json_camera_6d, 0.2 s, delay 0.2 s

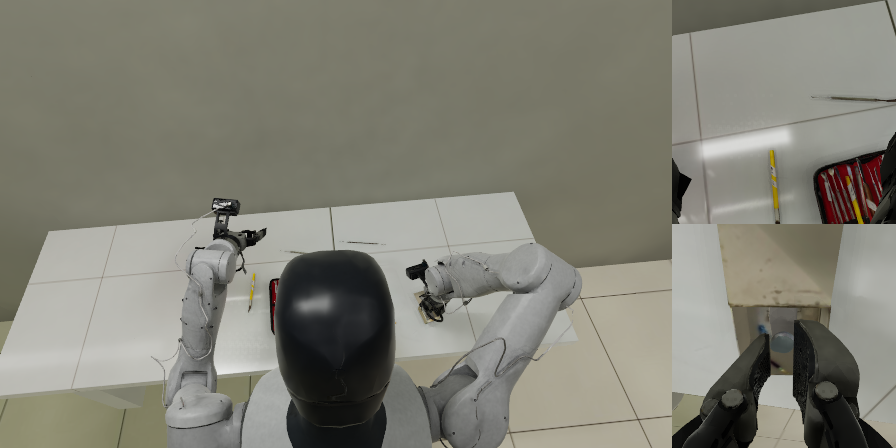R 303 273 1247, 1 53 85, 94 -29 17, 13. L -274 15 1153, 9 -35 93, 100 7 -7, 120. Camera 1234, -3 -56 -83
{"right": {"position": [0.303, 0.273, 1.247], "rotation": [-0.336, -0.799, 0.500, 0.942, -0.291, 0.168], "gripper": 0.013}, "left": {"position": [-0.274, 0.015, 1.153], "rotation": [0.037, -0.933, -0.359, 0.996, 0.066, -0.068], "gripper": 0.120}}

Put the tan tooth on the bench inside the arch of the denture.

{"right": {"position": [0.304, 0.264, 1.234], "rotation": [-0.336, -0.798, 0.501, 0.942, -0.295, 0.162], "gripper": 0.028}, "left": {"position": [-0.229, 0.048, 1.136], "rotation": [0.130, -0.949, -0.288, 0.982, 0.164, -0.097], "gripper": 0.048}}
